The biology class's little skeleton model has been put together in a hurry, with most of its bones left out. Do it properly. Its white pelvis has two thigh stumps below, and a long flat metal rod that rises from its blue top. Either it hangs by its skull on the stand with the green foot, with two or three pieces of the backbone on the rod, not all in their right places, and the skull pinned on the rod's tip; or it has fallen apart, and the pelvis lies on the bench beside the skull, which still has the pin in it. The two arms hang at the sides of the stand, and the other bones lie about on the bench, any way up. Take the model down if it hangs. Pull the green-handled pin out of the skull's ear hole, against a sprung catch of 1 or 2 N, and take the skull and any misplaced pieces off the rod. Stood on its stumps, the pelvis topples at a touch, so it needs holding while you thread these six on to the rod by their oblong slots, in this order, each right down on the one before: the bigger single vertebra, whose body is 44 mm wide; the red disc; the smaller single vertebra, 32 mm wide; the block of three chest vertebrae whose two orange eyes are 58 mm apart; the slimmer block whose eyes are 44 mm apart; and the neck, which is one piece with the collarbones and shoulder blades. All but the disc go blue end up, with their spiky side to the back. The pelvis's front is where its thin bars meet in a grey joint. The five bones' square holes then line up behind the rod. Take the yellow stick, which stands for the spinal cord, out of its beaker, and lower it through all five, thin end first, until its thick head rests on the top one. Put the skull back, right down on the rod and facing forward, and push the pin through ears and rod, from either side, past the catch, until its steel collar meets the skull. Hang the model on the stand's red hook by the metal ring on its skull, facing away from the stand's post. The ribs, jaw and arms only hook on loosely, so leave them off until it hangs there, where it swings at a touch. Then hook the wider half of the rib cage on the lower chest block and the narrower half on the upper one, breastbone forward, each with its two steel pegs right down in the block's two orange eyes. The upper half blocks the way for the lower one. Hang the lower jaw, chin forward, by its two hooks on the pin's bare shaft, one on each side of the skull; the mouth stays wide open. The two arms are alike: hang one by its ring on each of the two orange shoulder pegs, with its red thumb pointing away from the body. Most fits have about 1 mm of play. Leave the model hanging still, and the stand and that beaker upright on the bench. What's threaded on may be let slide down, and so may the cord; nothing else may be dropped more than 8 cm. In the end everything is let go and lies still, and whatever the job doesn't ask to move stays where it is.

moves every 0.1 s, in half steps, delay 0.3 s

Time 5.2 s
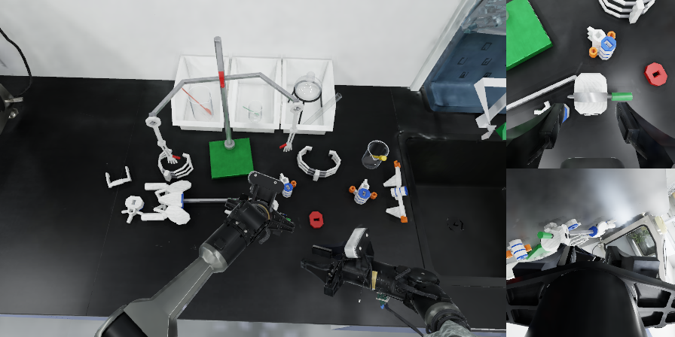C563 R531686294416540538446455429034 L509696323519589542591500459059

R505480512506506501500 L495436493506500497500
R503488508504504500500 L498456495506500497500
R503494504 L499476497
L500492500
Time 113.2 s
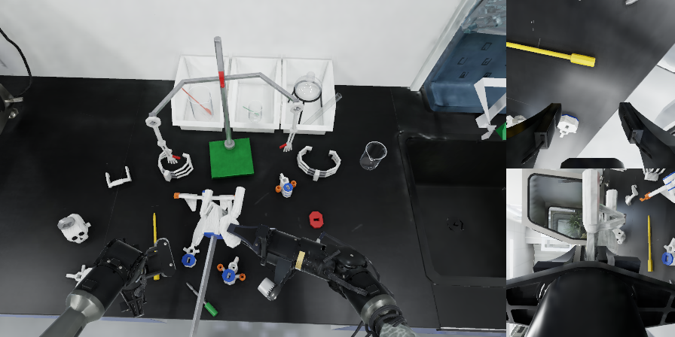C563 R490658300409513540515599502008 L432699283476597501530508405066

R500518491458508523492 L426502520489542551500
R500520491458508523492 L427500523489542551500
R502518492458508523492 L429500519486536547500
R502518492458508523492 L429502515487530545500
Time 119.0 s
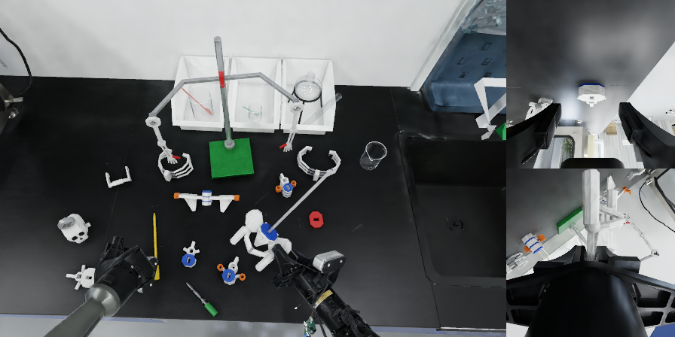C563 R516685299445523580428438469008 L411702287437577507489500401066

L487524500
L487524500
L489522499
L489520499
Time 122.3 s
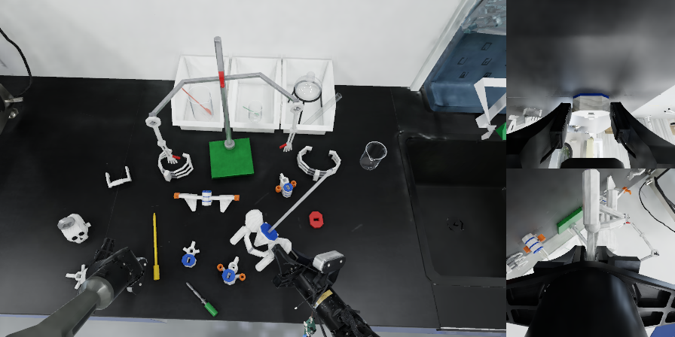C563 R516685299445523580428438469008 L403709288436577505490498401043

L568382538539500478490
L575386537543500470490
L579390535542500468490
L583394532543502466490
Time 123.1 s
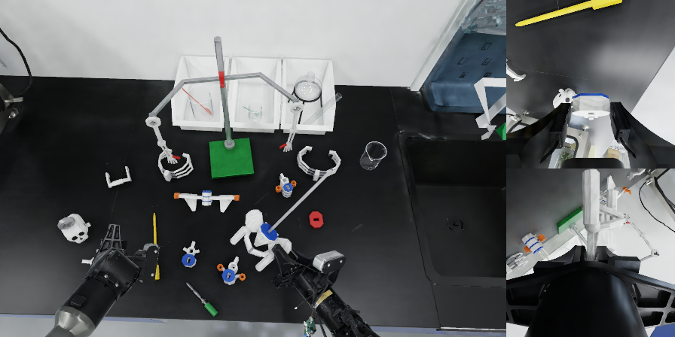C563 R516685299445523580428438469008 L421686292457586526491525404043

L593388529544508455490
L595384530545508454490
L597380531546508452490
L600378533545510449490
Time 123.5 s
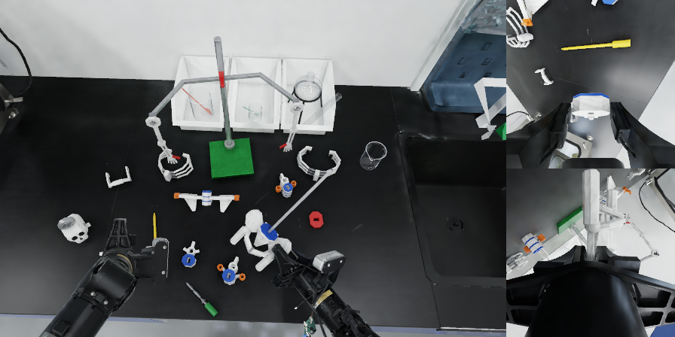C563 R516685299445523580428438469008 L434675293473588540496540408043

L601376531546510447490
L605374533544510446490
L606372535545510445490
L607368536544510442490
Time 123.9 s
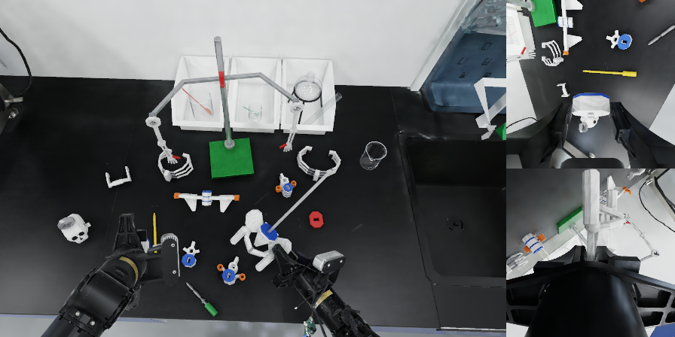C563 R516685299445523580428438469008 L447664294492585552503552415043

L609366537543510439490
L583384532537508452490
L586386534537508452490
L598382538538508445490
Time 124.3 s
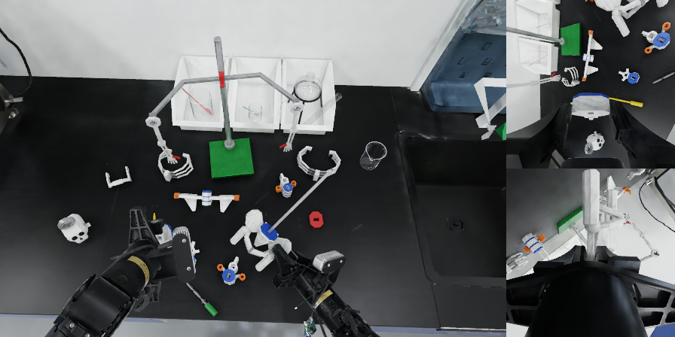C563 R516685299445523580428438469008 L460654297511578562513561422043

L609378542538510441490
L609378542536510440490
L592384535535508446490
L591382532533508445490
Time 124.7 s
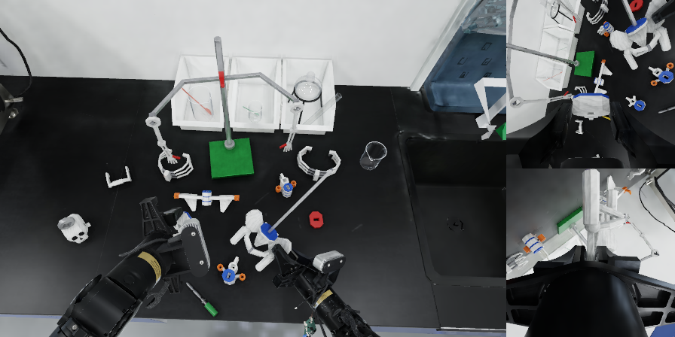C563 R516685299445523580428438469008 L471647300525569568522564427043

L596378532534510443490
L588378530533510445490
L592376528533510443490
L596372528533510438490
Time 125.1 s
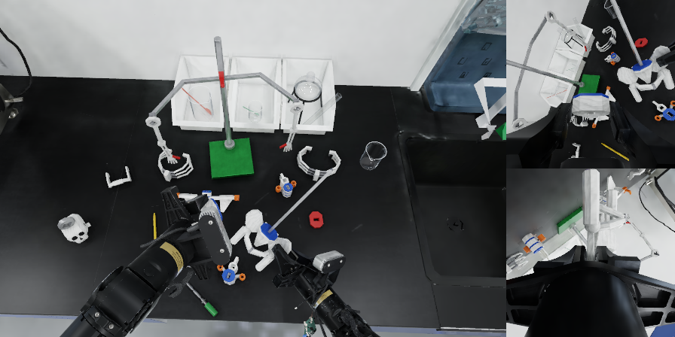C563 R516685299445523580428438469008 L484643305537560571532564430043

L573376520531508446490
L558376515530508452490
L565370514531508446490
L586364518533510438490
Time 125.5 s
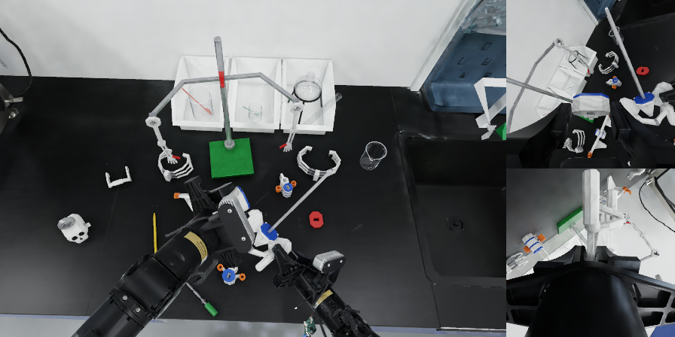C563 R516685299445523580428438469008 L496641309548550572540560431043

L569366511532508444490
L551370506531508451490
L557364507532508444490
L547362505531508449490
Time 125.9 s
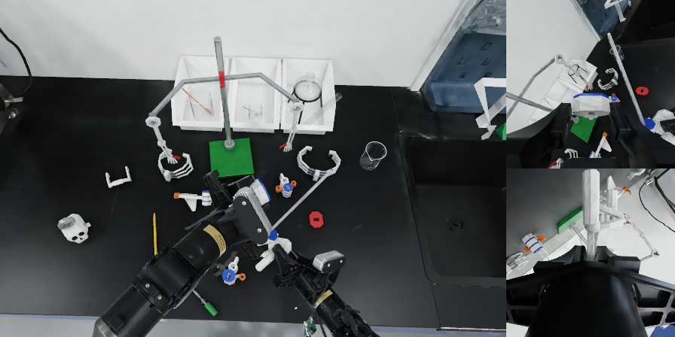C563 R516685299445523580428438469008 L504640312554543572546557431043

L562358508532508440490
L542360502530506448490
L526358498531504453490
L514358494530504457490
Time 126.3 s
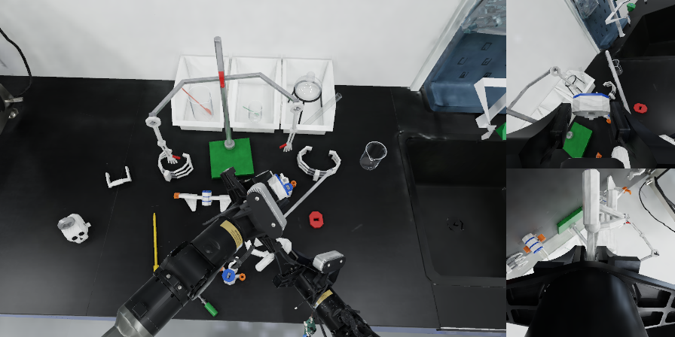C563 R516685299445523580428438469008 L514641315561535571551552431043

L508354493529502459490
L505356491528502460490
L530356498530506448490
L530356498530506448490
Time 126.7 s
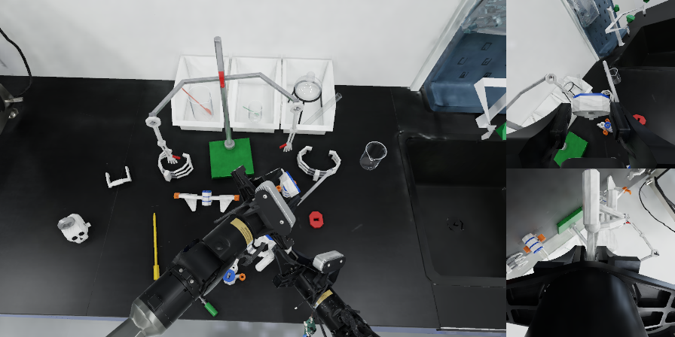C563 R516685299445523580428438469008 L518641316564530570553549431043

L522358493530504452490
L536356496531508446490
L531350493531508449490
L520350488531506453490
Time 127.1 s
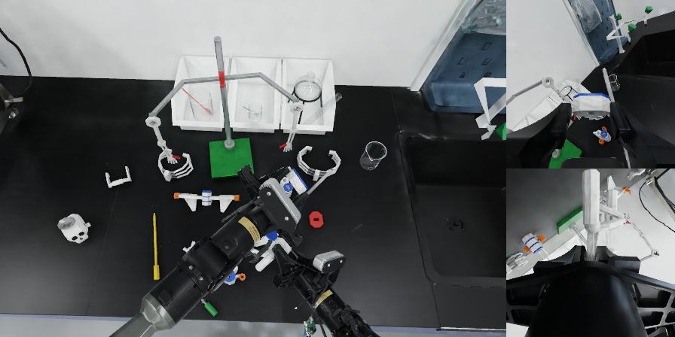C563 R516685299445523580428438469008 L522642318566526571557544431043

L507350483532506460490
L502348479531504462490
L502350479530504464490
L501350480530504464490
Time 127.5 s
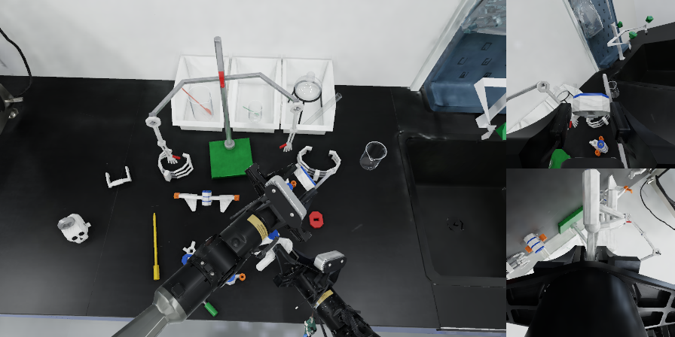C563 R516686299445523581428437469008 L526642320568521570559541431043

L499366481527504467490
L520400492522506458490
L547442505516508452490
L565490514512510452490
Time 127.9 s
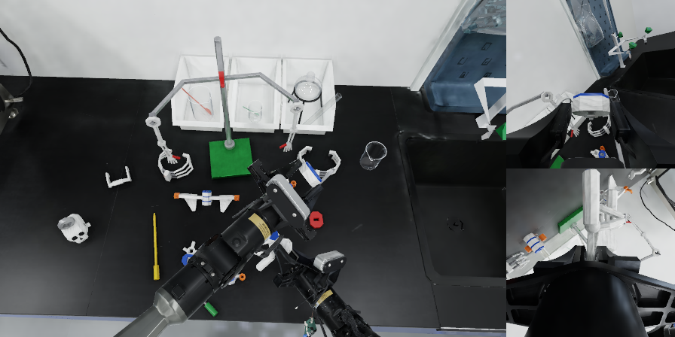C563 R516686299445523581428438469008 L527635319570513570561540432043

L564528520504510457490
L547532518502506467490
L527526517504504475490
L513514514505502482490
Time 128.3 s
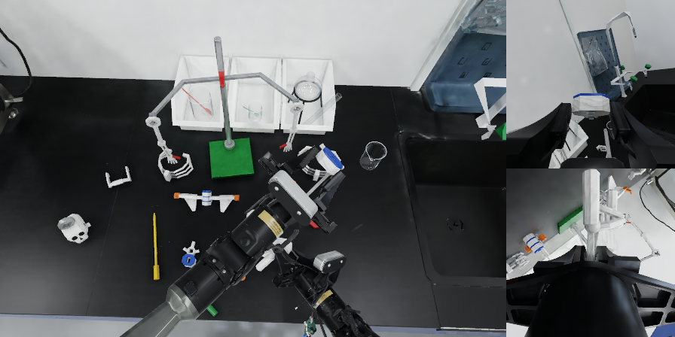C563 R516686299445523581428438469008 L535626319573490568567531432043

L507508513506500485490
L503506511505500487490
L501500507505500491490
L497498505504500493490
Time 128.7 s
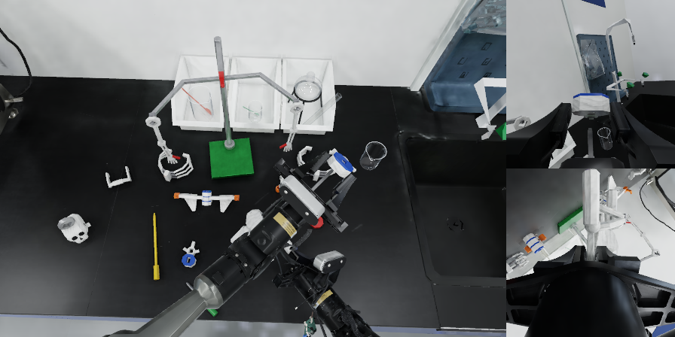C563 R516686299445523581428438469008 L541633322573483566568523431043

L496498507504500493490
L495500509505498494490
L494502511505498494490
L492502511505498496490
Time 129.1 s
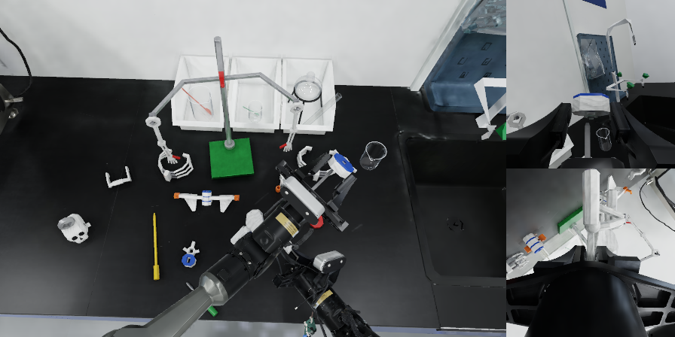C563 R516686299445523580428438469008 L542636323573481566568521430043

L491494509505498496490
L490488506505498496490
L491486504505498494490
L491486504505498494490
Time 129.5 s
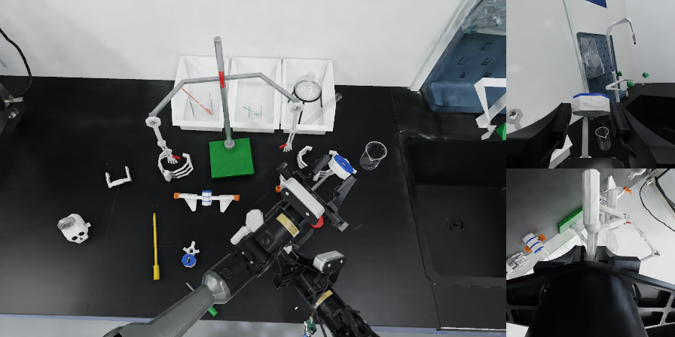C563 R516686299445523580428438469008 L543639324573481566568521430043

L491486504505498496490
L491486504505498496490
L492488503
L494490503
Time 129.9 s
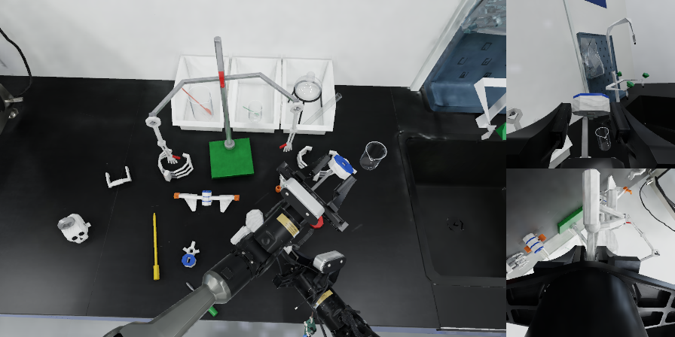C563 R516686299445523580428438469008 L543639324573481566569521430043

L494496503
L496498503
hold
hold
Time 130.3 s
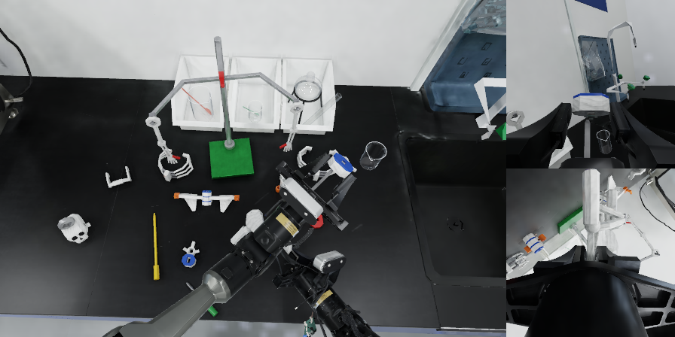C563 R516686299445523580428438469008 L542637324572478566569521431043

hold
L500498500
L502496501
L499498502
L496500500
L494504499
L492506498
L491508495
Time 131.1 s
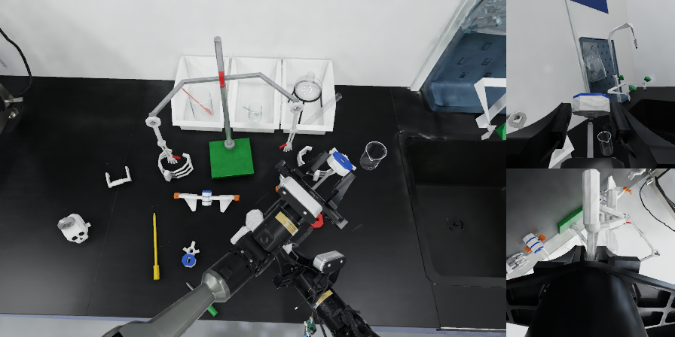C563 R516686299445523580428438469008 L542637324572477566570521431043

L490506493
L491504491
L491502491
L491504491
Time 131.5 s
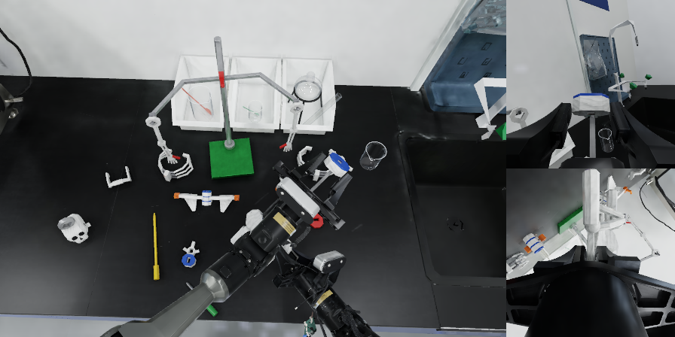C563 R516686299445523580428438469008 L541639325572479566570521431043

L491506491
L494508495
L499508497
L499504497
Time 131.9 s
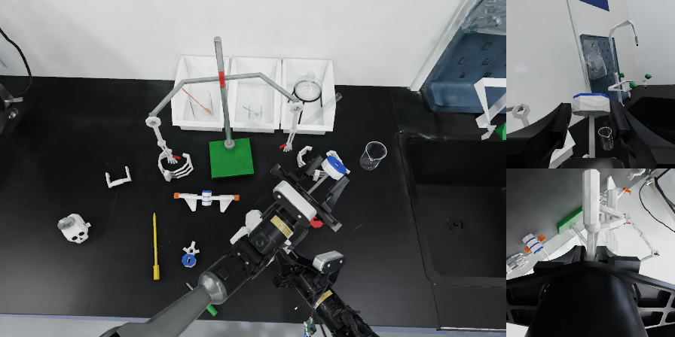C563 R516686299445523580428438469008 L540640324572478566570521432043

hold
L501504498
L501504498
L501504498
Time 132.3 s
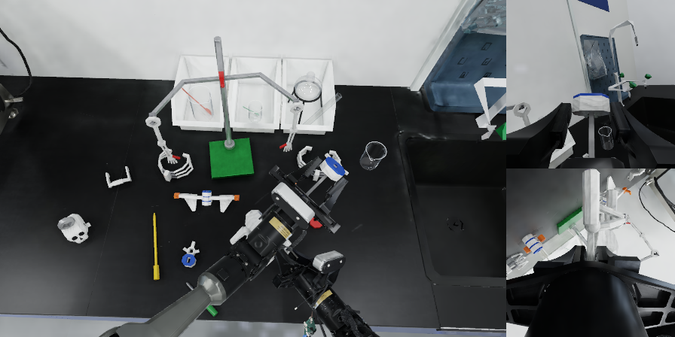C563 R516685299445523580428438469008 L539640324571478566570521432043

L501504498
hold
hold
hold
hold
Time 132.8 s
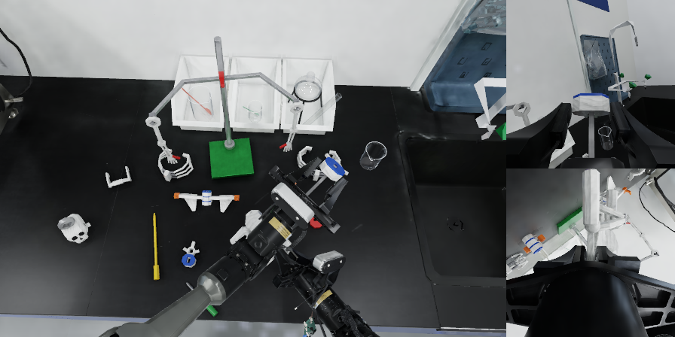C563 R516685299445523580428438469008 L539640324571478566570520431043

hold
L496506498
L495510497
L493510496
L493508496
L491508495499500502490
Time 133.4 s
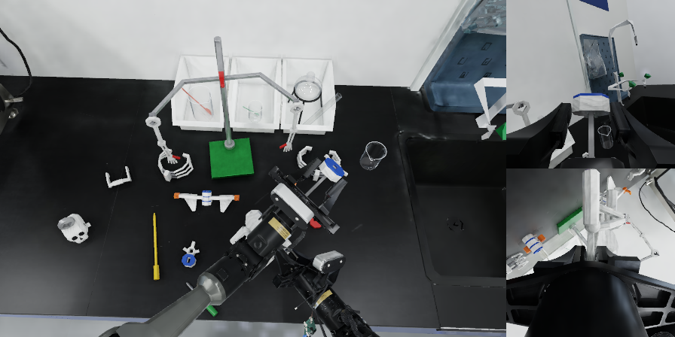C563 R516685299445523580428437469008 L539641323572478566570520431043

L493506496
L495502497
L496496500
L497496501
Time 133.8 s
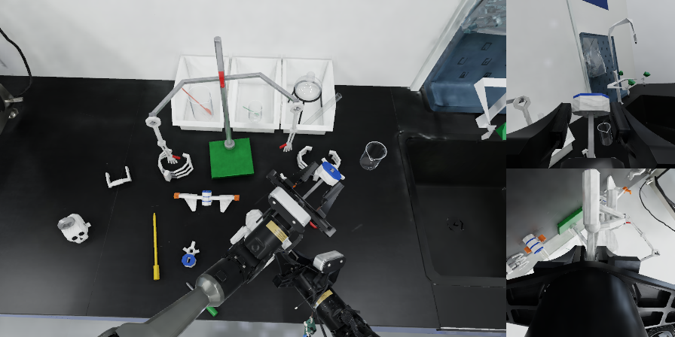C563 R516686299445523580429437469008 L538644323572479566569521431043

L497496501
L498496499
L498496499
hold
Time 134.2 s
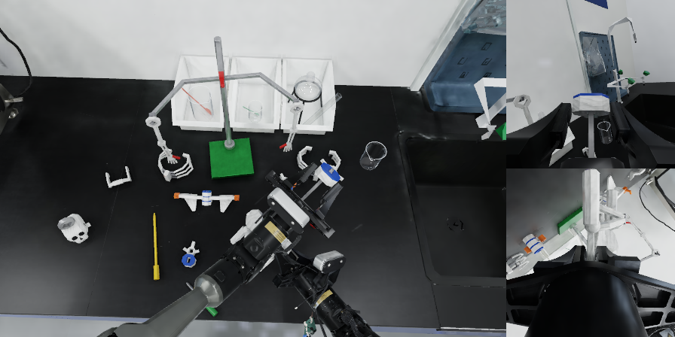C563 R516686299445523580429437469008 L538644322572479566569521431043

hold
hold
L500500500500500500525
L500500500500500500525
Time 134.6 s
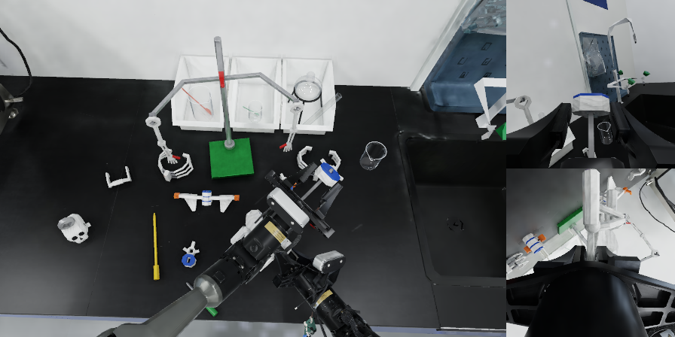C563 R516686299445523580428438469008 L537643322572479566569521431043

L500500500500500500520
hold
hold
hold
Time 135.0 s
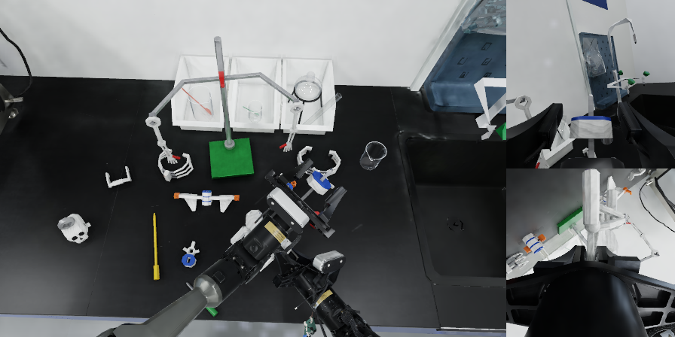C563 R516686299445523580428438469008 L537643322572479566569521431064

hold
hold
hold
hold
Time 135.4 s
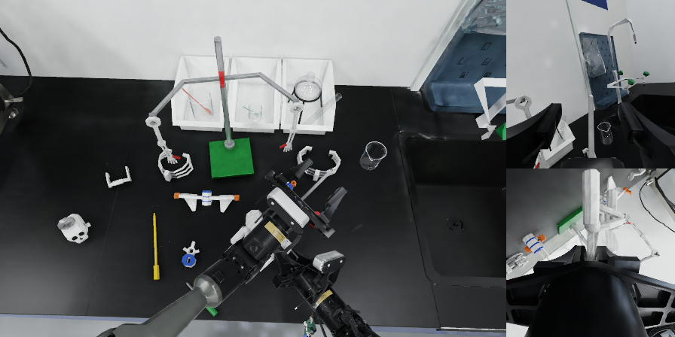C563 R516686299445523580428438469008 L537643322572479566569521431066

hold
hold
L480488492
L459476483
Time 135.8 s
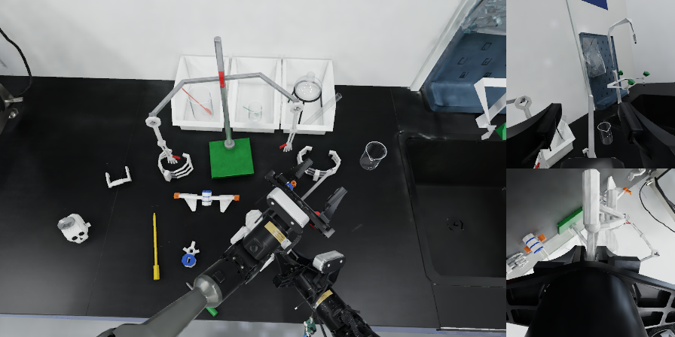C563 R516686299445523580428438469008 L537643322572479566569521431066

L445464476
L442456474
L442458472
L444462473
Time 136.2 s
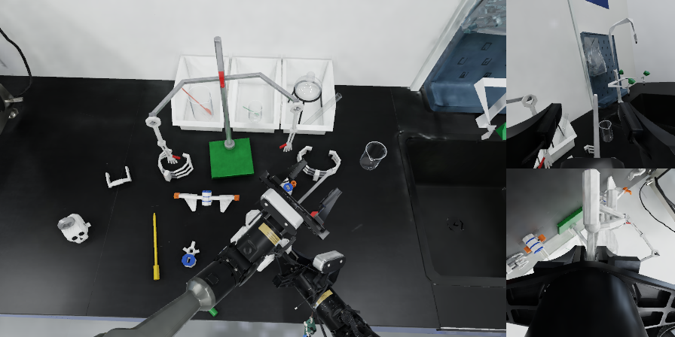C563 R516686299445523580428438469008 L533641321572480567570521431066

R518494505505508491492 L464480483
R533488511508516480492 L485496494
R548484512510524472492 L499512502
R554484508511526467492 L504518505
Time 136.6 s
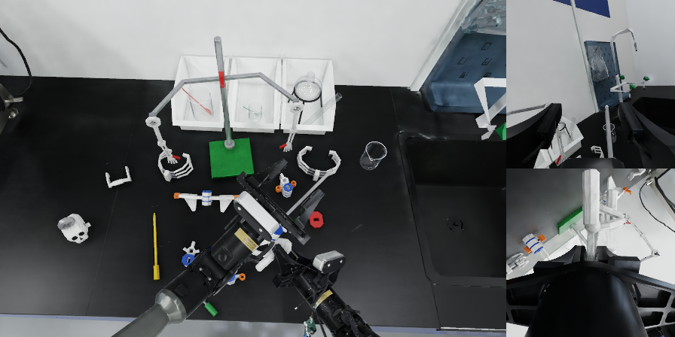C563 R516686299445523580428438469008 L523632316572477566570521431066

R559488504509526466492 L504518505
R558492501509526466492 L504518505
R558494497507524465492 L504516505
R559494495505524464492 L504514505
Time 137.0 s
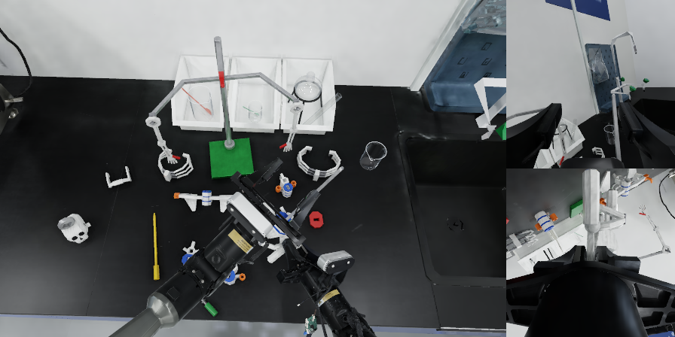C563 R522682301456523587419448473008 L522631315572477566570521431066

R558496492503524463492 L503512504
R557498491502524462492 L503510504
R556500489500522462492 L504508502
R557504487497522462492 L502504501
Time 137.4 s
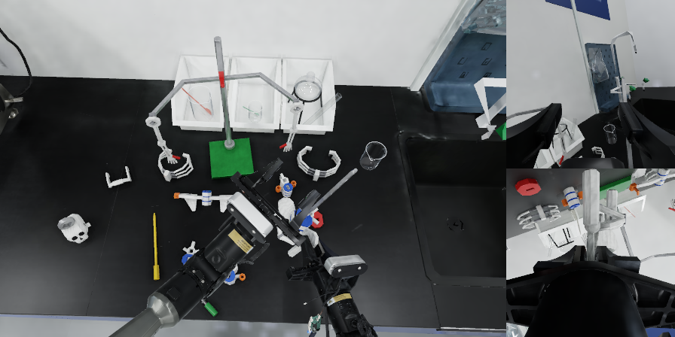C563 R533679302476524594407467485008 L522631315572477566570521431066

R555506486495520461492
R555508486495520461492
R555506486495520461492 L500522500492498503500
R553506485495520461492 L498546499484498505500
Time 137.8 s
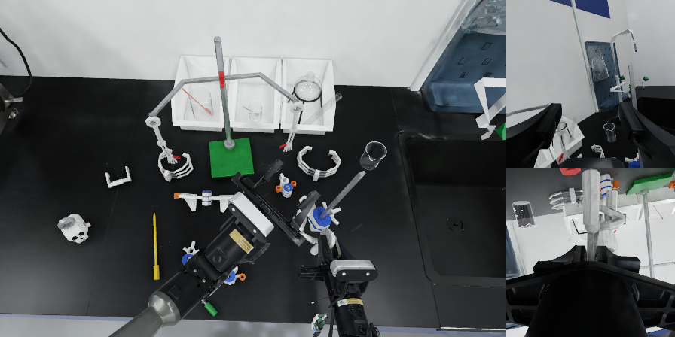C563 R543677301494525597401485498008 L522632316572478566569521431066

R546506486495518466492 L504570505477498508500
R539508487494514468492 L517582507476498508500
R533510488494512472492 L526584507476498508500
R531510489494510472492 L529588506476498508500
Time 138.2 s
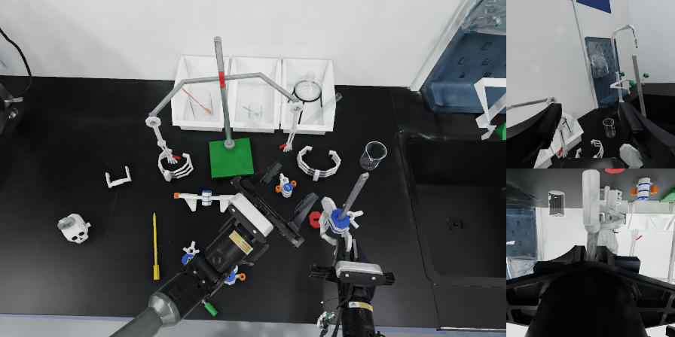C563 R553676299513526596401505512008 L522637316572482567570519431066

R529510488493510474492 L527588505477498508500
R527510487492510473492 L525582504480498508500
R524512488492508473492 L524580501480498508500
R523510490492508473492 L525580500482498509500
